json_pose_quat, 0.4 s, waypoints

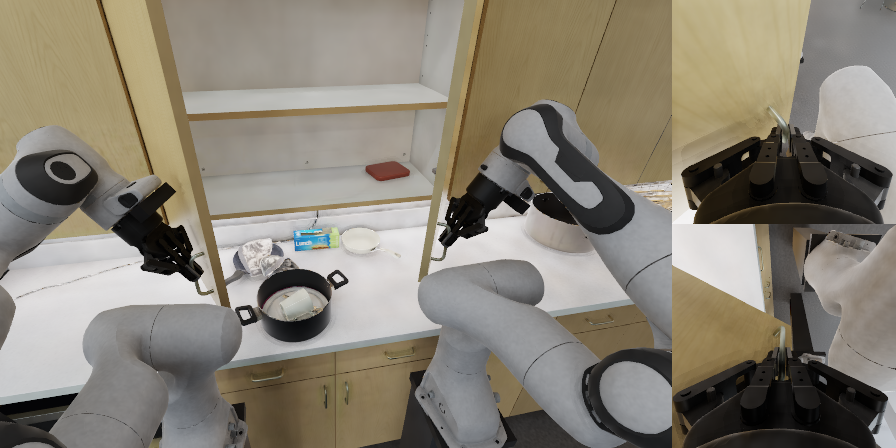R 138 -289 444, 1 52 -86, -100 0 -1, 9. L 124 265 446, -17 -57 -80, -96 28 1, 8. Camera -451 86 889, 83 -16 -53, -19 -98 0
{"right": {"position": [0.138, -0.289, 0.444], "rotation": [0.195, -0.682, 0.680, 0.186], "gripper": 0.009}, "left": {"position": [0.124, 0.265, 0.446], "rotation": [0.255, 0.571, -0.758, 0.186], "gripper": 0.008}}

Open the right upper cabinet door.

{"right": {"position": [0.129, -0.319, 0.447], "rotation": [0.173, -0.721, 0.643, 0.194], "gripper": 0.000}, "left": {"position": [0.127, 0.265, 0.448], "rotation": [0.253, 0.571, -0.757, 0.194], "gripper": 0.000}}
